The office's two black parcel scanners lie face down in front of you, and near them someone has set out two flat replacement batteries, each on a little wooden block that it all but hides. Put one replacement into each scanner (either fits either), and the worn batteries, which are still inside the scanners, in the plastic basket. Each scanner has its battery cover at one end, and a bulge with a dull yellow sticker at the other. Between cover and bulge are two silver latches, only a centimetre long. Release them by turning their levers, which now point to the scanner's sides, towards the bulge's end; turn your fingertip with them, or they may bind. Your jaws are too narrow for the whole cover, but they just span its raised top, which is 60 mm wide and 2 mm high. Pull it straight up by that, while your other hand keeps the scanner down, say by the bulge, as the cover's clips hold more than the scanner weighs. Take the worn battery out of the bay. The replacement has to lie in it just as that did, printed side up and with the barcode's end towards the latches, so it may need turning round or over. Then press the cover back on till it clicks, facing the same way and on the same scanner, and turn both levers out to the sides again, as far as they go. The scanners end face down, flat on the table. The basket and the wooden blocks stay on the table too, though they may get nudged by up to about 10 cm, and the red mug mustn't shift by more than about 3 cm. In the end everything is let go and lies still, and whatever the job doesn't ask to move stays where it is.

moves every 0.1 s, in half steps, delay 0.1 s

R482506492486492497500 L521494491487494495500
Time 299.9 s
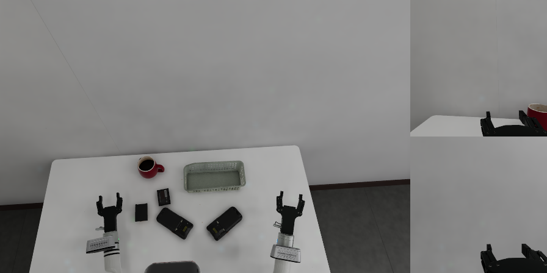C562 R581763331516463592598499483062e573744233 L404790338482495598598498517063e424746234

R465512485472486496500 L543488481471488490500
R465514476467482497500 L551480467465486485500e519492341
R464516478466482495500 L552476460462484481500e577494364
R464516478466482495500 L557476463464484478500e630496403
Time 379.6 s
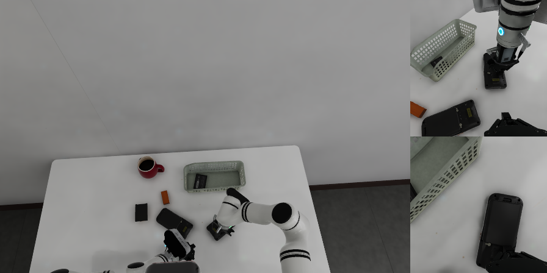C562 R520816308499600500575501434000e557698292 L490801290545582536563500422000e401728252

R504496500499512497500e508508498
R503488504
R500488504500548500500
R497494505502594501500
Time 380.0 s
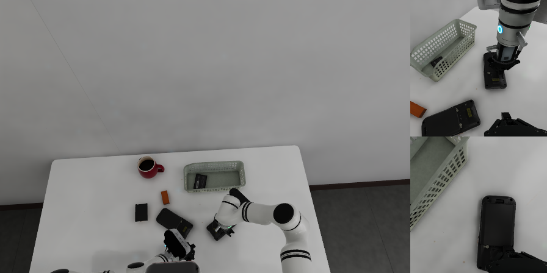C562 R520815308500600500556500417000e558699292 L490801290545582536563500422000e401728252

R499498502500604500500
R499498502500604500500e512516495
R500498504501604498500e516522493
R505502498501602498500
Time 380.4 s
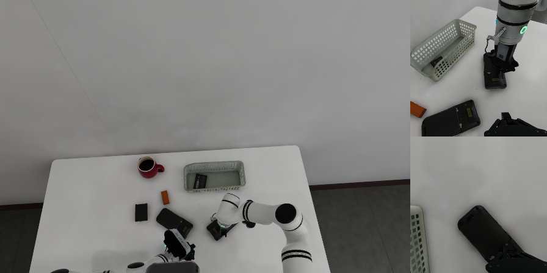C562 R520814309500600500487500401000e559699292 L490801290545582536563500422000e401728252

R503502499500604500500
R500500500500604500500
R490500517501558498500
R478500531502508501500e476522493
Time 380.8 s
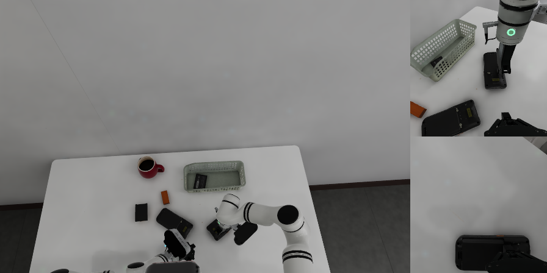C562 R520815309500600499423500436000e560702291 L490801290545582536563500422000e401728252

R480498523e485518494
R489502515
R486502520
R481498521
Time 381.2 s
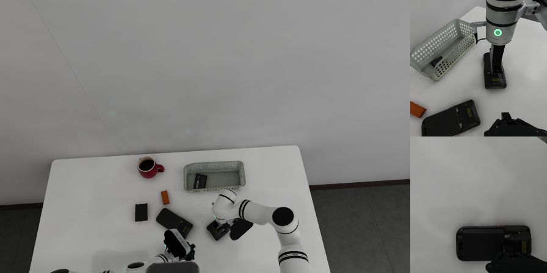C562 R516815314500600500422500437000e556705290 L490801290545582536563500422000e401728252

R490504510
R496508503
R497510501
R499512502
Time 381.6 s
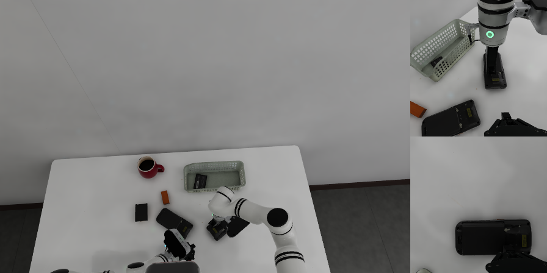C562 R515816315500600500422500437000e553706290 L490801290545582536563500422000e401728252

R500506500500454500500
R500504500501408498500
R500504500501400498500
R502504501500398500500e504516493
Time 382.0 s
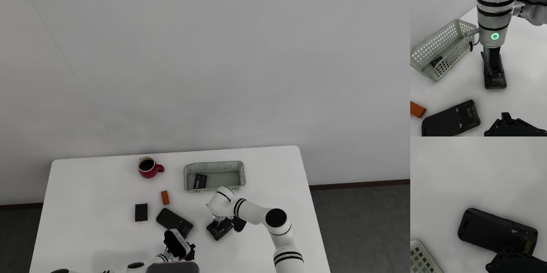C562 R515816315500600500458500409000e552706290 L490801290545582536563500422000e401728252

R502504501500398500500e507518492
R503506499500400500500
R503504499501424498500
R504504500501450498500
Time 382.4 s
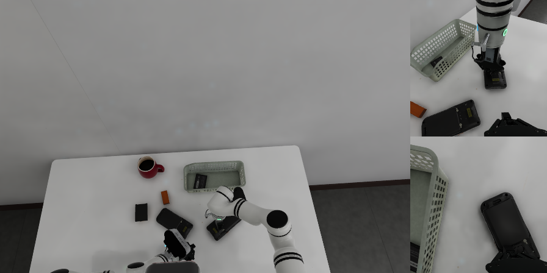C562 R514816315500600500537500407000e552708289 L490801290545582536563500422000e401728252

R503504502501462498500
R503504502500472500500
R505496498502486501500
R507486495
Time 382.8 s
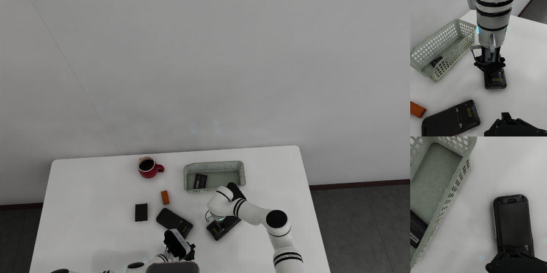C562 R514816315500600500555500417000e553708289 L490801290545582536563500422000e401728252

R506488497
R505496503e504506497
R503500502e500508496
hold
